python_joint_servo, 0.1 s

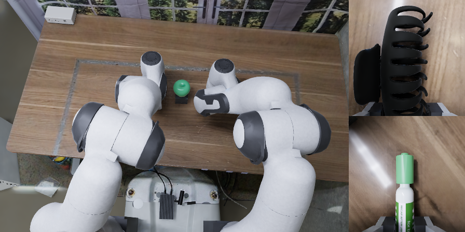R joints -2 40 9 -116 -15 154 12, 581 -164 18, 0 -1 -100, 78 -62 0, 16. L joints -32 42 16 -110 -23 149 -54, 593 91 28, 0 -1 -100, 99 15 0, 38. Camera 61 -1 1163, 35 1 -94, 4 -100 1
right.servo_j([-0.031, 0.691, 0.164, -2.019, -0.259, 2.689, 0.215])
right.gripper.move(0.016)
left.servo_j([-0.559, 0.741, 0.284, -1.916, -0.394, 2.601, -0.940])
left.gripper.move(0.038)

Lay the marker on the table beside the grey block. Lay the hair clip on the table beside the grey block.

right.servo_j([-0.040, 0.691, 0.175, -2.019, -0.248, 2.684, 0.208])
right.gripper.move(0.011)
left.servo_j([-0.561, 0.748, 0.287, -1.908, -0.385, 2.604, -0.954])
left.gripper.move(0.034)
